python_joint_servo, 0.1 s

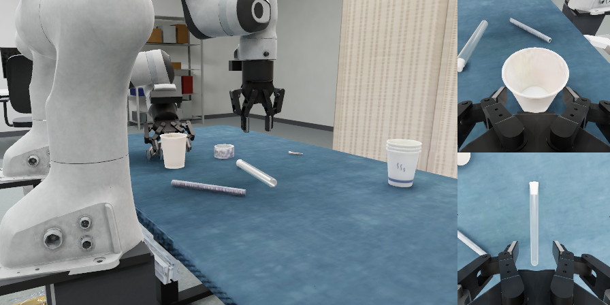R joints 19 3 7 -141 -1 144 -100, 427 -37 131, 0 0 -100, 99 -14 0, 50. L joints 16 11 -1 -158 -60 123 123, 286 176 46, -11 -78 -62, -99 14 0, 80. Camera -94 -859 276, 46 86 -21, 88 -47 0
right.servo_j([0.333, 0.053, 0.128, -2.467, -0.016, 2.521, -1.738])
right.gripper.move(0.050)
left.servo_j([0.276, 0.198, -0.015, -2.751, -1.050, 2.149, 2.142])
left.gripper.move(0.080)

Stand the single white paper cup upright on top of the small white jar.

right.servo_j([0.322, 0.006, 0.120, -2.486, 0.005, 2.488, -1.776])
left.servo_j([0.276, 0.198, -0.015, -2.751, -1.050, 2.150, 2.143])
